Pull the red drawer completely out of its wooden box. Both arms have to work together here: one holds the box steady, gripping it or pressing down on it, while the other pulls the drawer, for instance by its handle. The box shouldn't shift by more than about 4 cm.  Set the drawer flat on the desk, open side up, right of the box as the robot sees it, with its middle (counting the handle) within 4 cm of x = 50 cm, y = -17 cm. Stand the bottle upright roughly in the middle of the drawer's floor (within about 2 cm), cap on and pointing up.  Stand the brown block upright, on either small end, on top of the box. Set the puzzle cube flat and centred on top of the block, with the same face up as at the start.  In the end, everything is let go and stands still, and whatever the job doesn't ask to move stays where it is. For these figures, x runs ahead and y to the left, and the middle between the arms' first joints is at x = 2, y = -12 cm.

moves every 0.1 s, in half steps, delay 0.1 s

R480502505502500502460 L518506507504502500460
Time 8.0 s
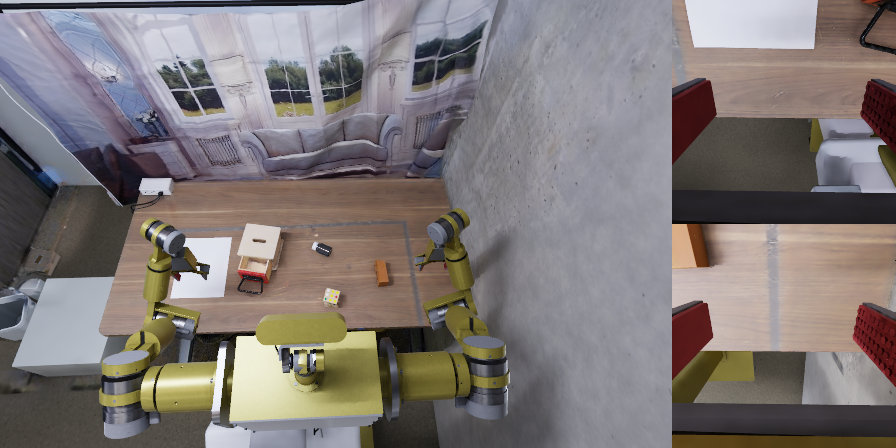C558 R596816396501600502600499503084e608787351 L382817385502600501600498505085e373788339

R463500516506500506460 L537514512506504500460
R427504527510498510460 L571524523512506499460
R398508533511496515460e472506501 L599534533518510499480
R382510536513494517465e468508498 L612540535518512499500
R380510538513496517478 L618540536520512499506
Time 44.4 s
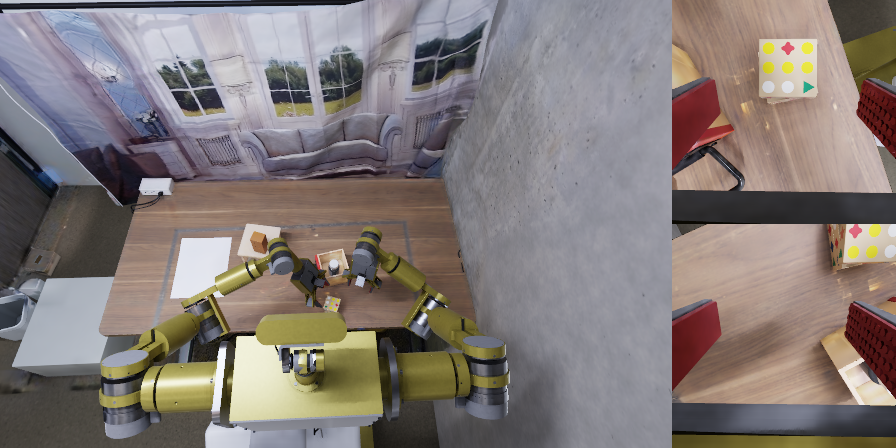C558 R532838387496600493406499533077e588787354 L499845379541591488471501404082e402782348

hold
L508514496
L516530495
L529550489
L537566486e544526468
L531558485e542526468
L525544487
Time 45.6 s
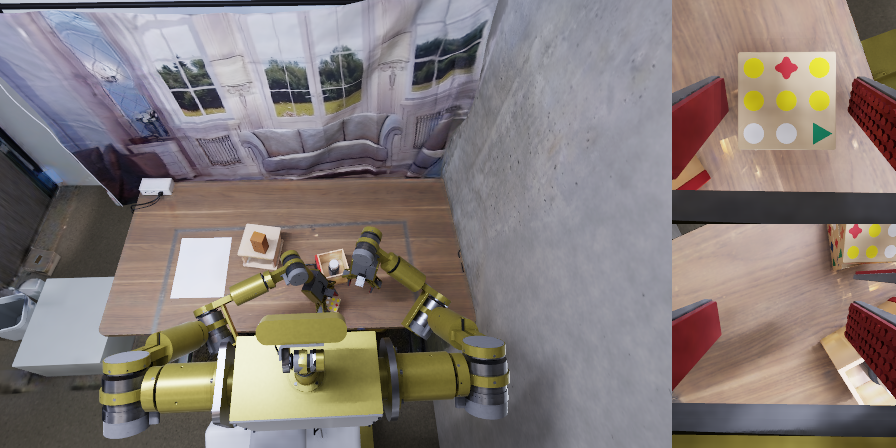C558 R532838387496600493406499533077e588787354 L507861377541591488470501405065e410786343

L502500498498498500490
L500500500500500500490
L500500500500500500490
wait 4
L500488500
L500478500
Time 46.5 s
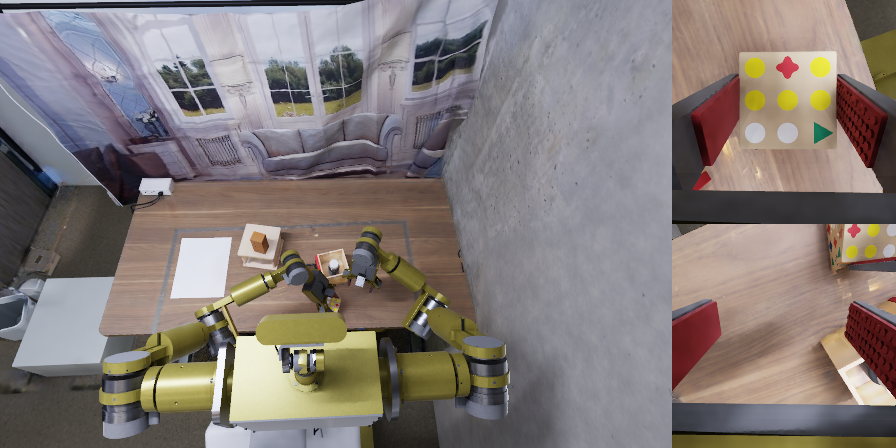C558 R532838387496600493406499533077e588787354 L507860376540591488470500405055e411786343

L494452508
L485430513
L467412528500498500490
L450402540500496500490
L437400551502494500490
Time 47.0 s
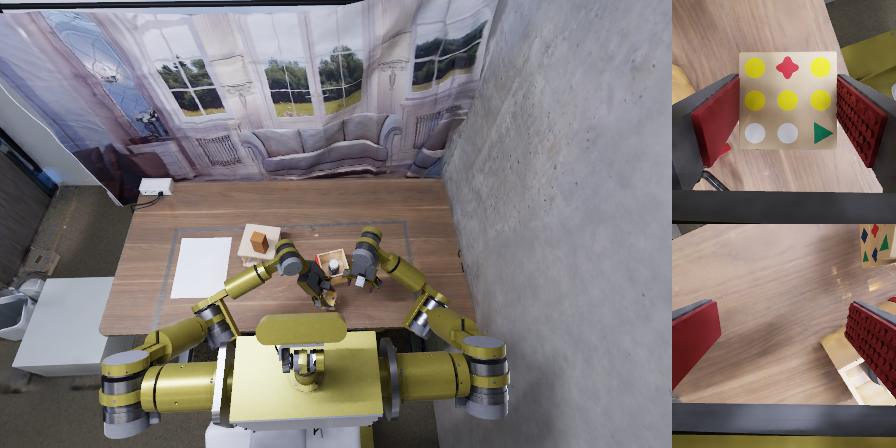C558 R532838387496600493406499533077e588787354 L502844379540591487471499404055e408782347

L431404555502494498490
L425408560502494498490
L421412562500494500490e444440543
L417418566500494500490e440434541
L411422570502494502490
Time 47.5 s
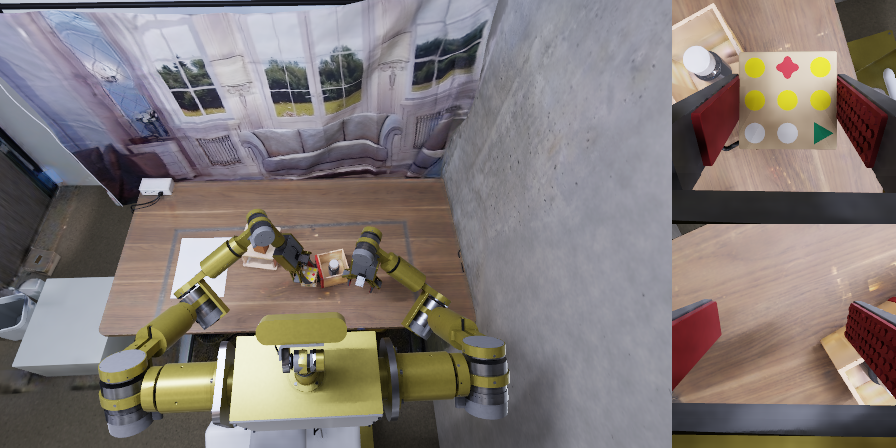C558 R532838387496600493406499533077e588787354 L483820393542590489476500403055e397771356

L409430570502492500490
L406436574502492500490
L400448575500492500490
L398456575500492500490
L396472577500492500490
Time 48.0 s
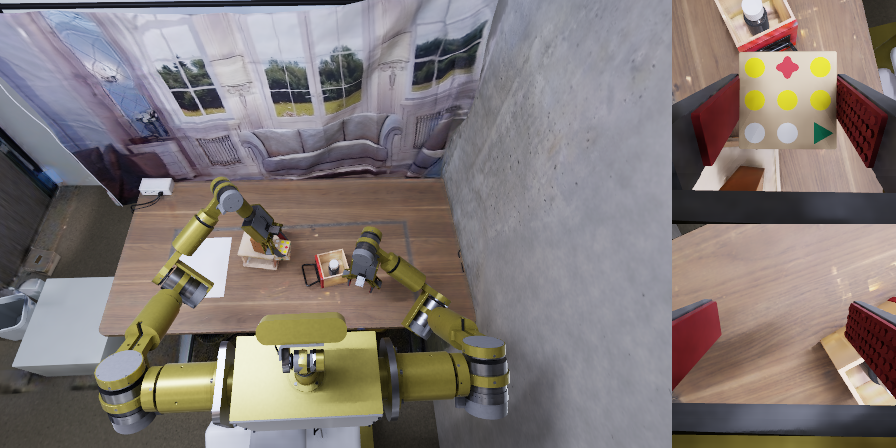C558 R532838387496600493406499533077e588787354 L456803414542590492482500402055e384755362

L398486577500492500490
L413500564500492500490
L427508553500492500490
L461506528
L490500508e508498500
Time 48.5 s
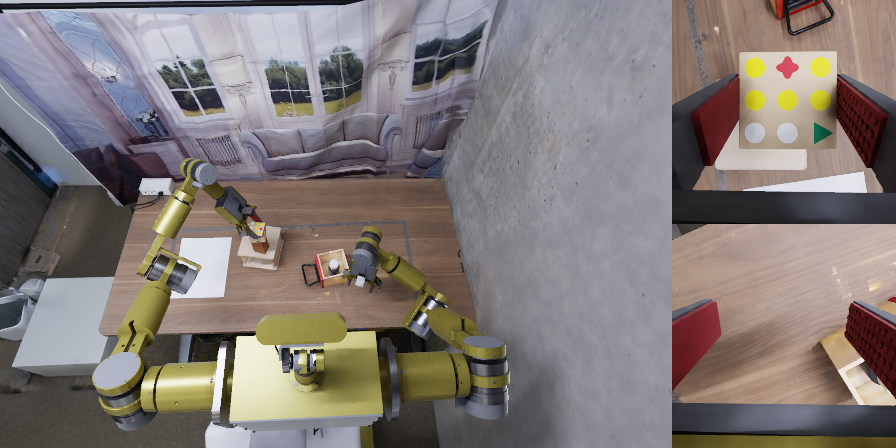C558 R532838387496600493406499533077e588787354 L435803429542591495488500401055e379745364

Le510504500
hold
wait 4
L500506500
L500512502
L502520502
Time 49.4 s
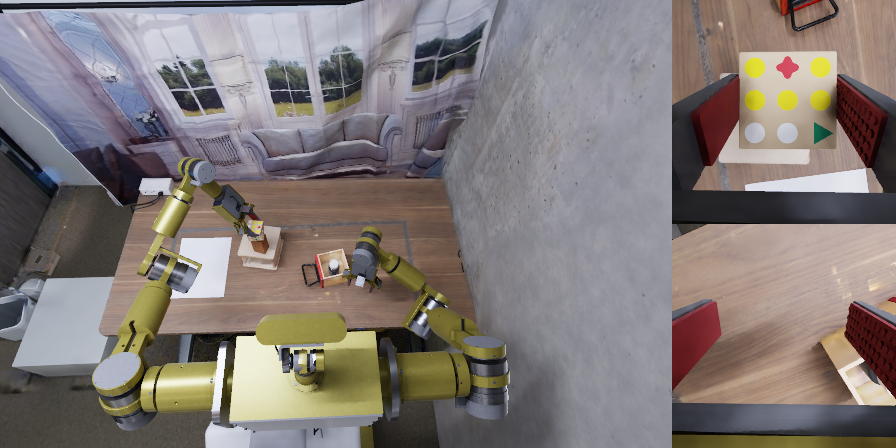C558 R532838387496600493406499533077e588787354 L435803429542591495488500401055e379745364

L502524502
L502520500
L500514500
L500508500
Le512506501
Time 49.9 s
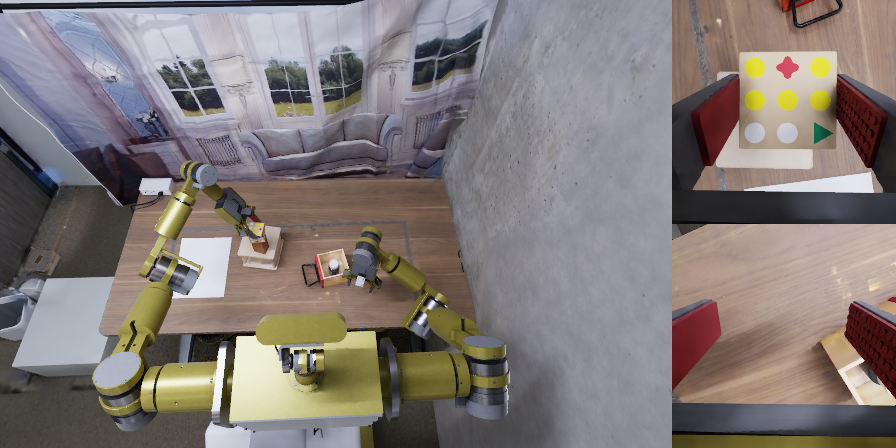C558 R532838387496600493406499533077e588787354 L436807430542590495488500401055e380747364

L500500500500502500524e512504501
L502500500500502500524
L500500500500500500521
L502500500500500500507
hold
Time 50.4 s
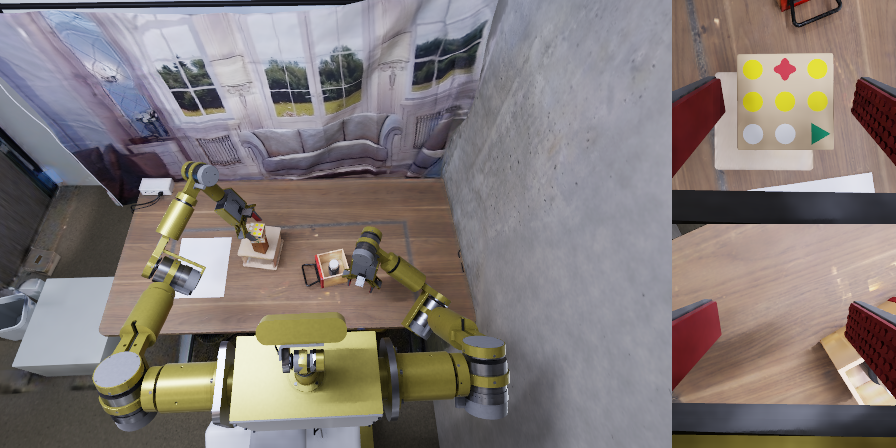C558 R532838387496600493406499533077e588787354 L436808429542590495487500401078e381747364

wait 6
L494488500
L488476501
L478456503
L470440505
L456448508
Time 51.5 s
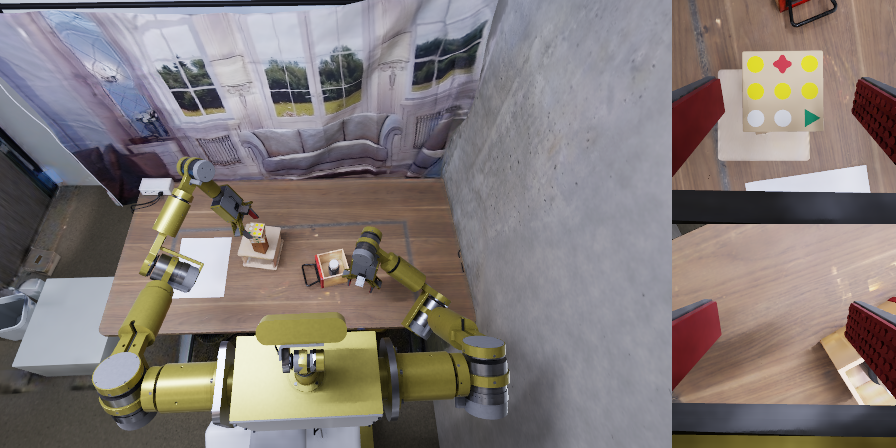C558 R532838387496600493406499533077e588787354 L433802429542591494487500401078e380744364

L445460509
L452480508
L464490506
L482498503
L494500502e506504500
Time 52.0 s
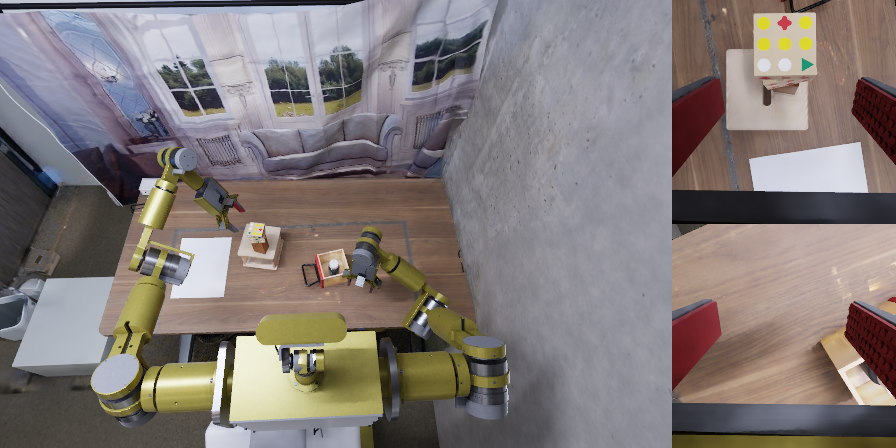C558 R532838387496600493406499533077e588787354 L422795431542591494487500401078e376737365

hold
L504500498
hold
hold
hold
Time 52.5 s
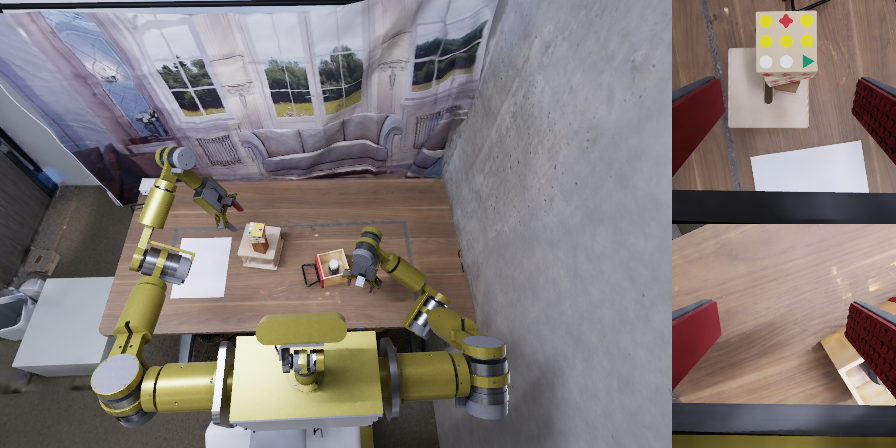C558 R532838387496600493406499533077e588787354 L421794431542591495487501401078e377737365

hold
hold
hold
hold
hold
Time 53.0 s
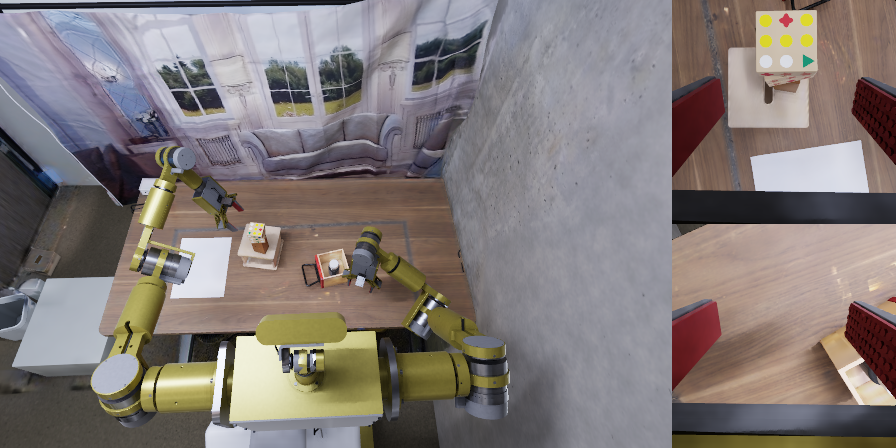C558 R532838387496600493406499533077e588787354 L421794431542591495487501401078e377737365

hold
hold
hold
hold
hold
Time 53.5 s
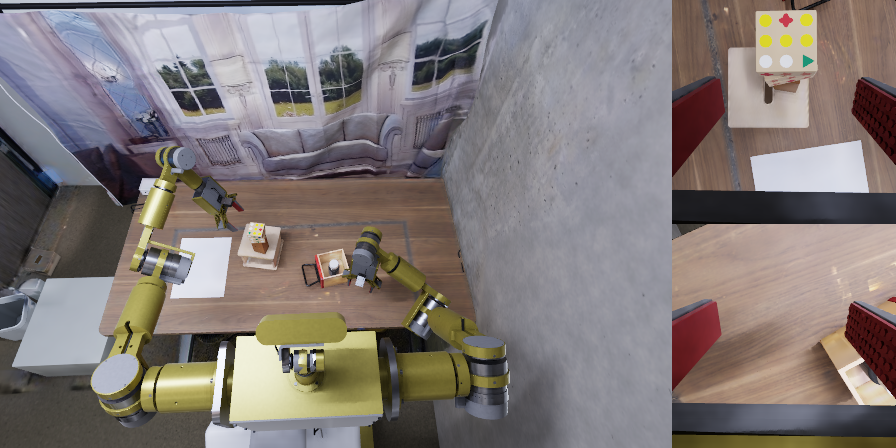C558 R532838387496600493406499533077e588787354 L421794431542591495487500401078e377737365

hold
hold
hold
hold
hold
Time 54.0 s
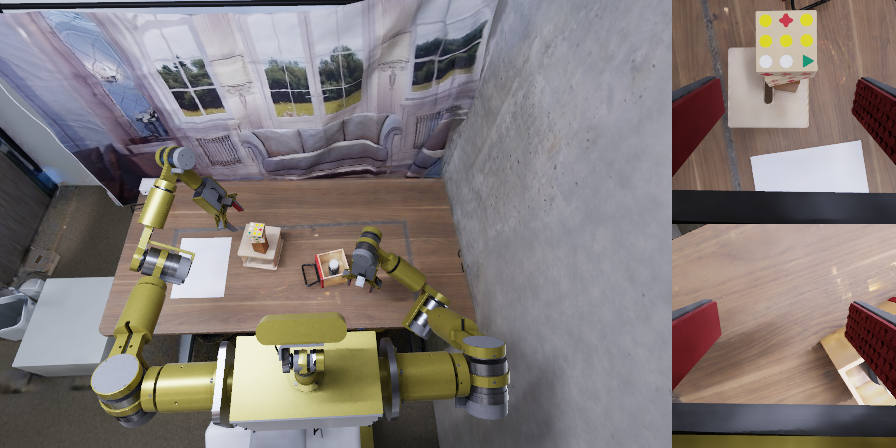C558 R532838387496600493406499533077e588787354 L421794431542591495487501401078e377737365

done
